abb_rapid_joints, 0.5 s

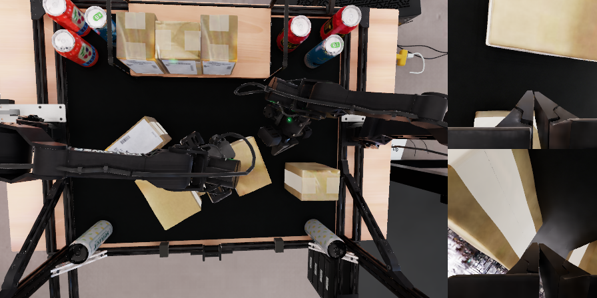R joints -19 93 39 -31 -52 52, -55 -188 66, -74 31 -60, 11 -82 -56, 0. L joints -9 120 95 -46 7 -41, -96 -8 91, -17 -30 -94, -83 -47 30, 0. Camera 6 6 751, -8 -7 -99, 0 -100 7
T_ROB_R: MoveAbsJ [-18.6,92.7,38.6,-31.0,-52.5,52.5], vmax, fine, tool0;
T_ROB_R: g_MoveTo 0.0;
T_ROB_L: MoveAbsJ [-8.9,120.3,95.2,-46.3,6.9,-41.0], vmax, fine, tool0;
T_ROB_L: g_MoveTo 0.0;

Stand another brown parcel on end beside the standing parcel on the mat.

T_ROB_R: MoveAbsJ [-18.4,98.0,40.5,-21.9,-55.4,55.5], vmax, fine, tool0;
T_ROB_L: MoveAbsJ [-13.9,124.5,93.7,-35.5,-6.4,-46.6], vmax, fine, tool0;
